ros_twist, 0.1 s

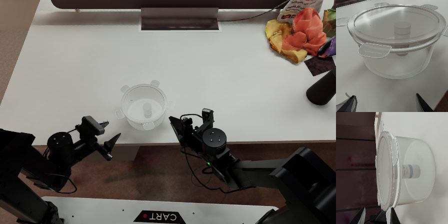R 315 -34 111, 70 67 -25, -14 -21 -97, 26. L 304 175 54, 73 -62 -29, -64 -77 2, 61. Camera -35 -19 793, 50 0 -87, 4 -100 2

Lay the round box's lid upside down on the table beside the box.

right_twist: {linear: {x: -0.004, y: 0.028, z: -0.011}, angular: {x: 0.08, y: 0.12, z: 0.04}}
right_gripper: {position: 0.025}
left_twist: {linear: {x: -0.003, y: -0.009, z: -0.009}, angular: {x: 0.01, y: -0.01, z: -0.05}}
left_gripper: {position: 0.060}
